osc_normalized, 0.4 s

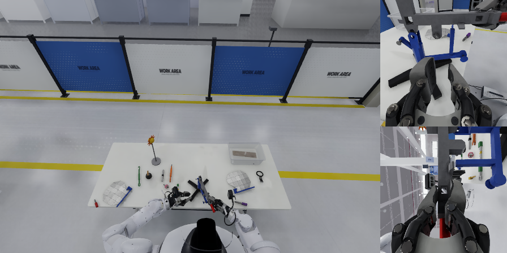R 377 -77 169, 61 79 -4, -1 -4 -100, 21. L 410 54 123, 35 -94 0, -94 -35 0, 20. Camera -101 44 1323, 70 2 -71, 3 -100 0

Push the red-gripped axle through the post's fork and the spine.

[0.001, 0.000, -0.042, 0.000, 0.000, 0.000, 1.00, 0.000, 0.000, 0.000, 0.000, 0.000, 0.000, 0.67]
